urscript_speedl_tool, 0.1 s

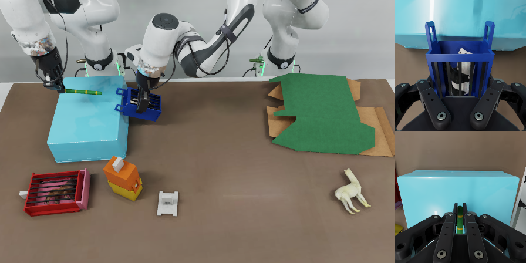R -430 695 673, -3 100 1, -9 -1 100, 11. L -191 783 690, -34 94 -3, -11 -1 99, 79. Camera 889, 2 81 59, 100 -2 0

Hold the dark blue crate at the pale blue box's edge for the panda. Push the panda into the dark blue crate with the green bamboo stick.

speedl(in_tool([0.032, 0.000, -0.012, 0.01, 0.01, 0.03]), a=5) # right
rq_move(254) # right
speedl(in_tool([-0.002, 0.003, 0.003, 0.00, 0.10, 0.01]), a=5) # left
rq_move(140) # left
